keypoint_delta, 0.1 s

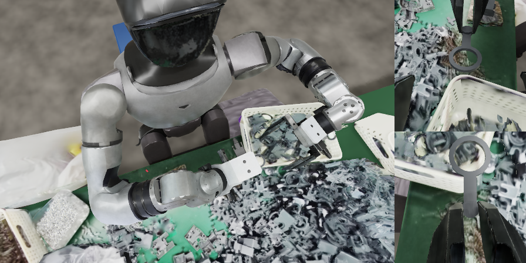R 110 544 60, 62 73 29, 41 2 -91, 11. L 185 520 97, -74 54 -41, -49 -1 87, 81. Camera 668, 0 96 27, 100 0 0

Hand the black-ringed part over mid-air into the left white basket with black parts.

R501499500504501489495500509 L500500500502500496498500504
